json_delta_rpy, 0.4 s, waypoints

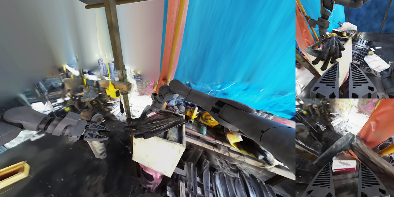R 687 -20 46, 47 20 -86, 40 -92 0, 95. L 380 263 139, 19 -82 -55, -98 -15 -13, 36. Base. Camera 57 24 563, 87 0 -50, 0 -100 0

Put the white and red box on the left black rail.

{"right": {"position": {"x": -2.8, "y": 0.5, "z": -18.5}, "rotation": {"roll": -0.2, "pitch": 0.4, "yaw": -0.3}}, "left": {"position": {"x": -0.2, "y": 0.0, "z": -0.2}}}
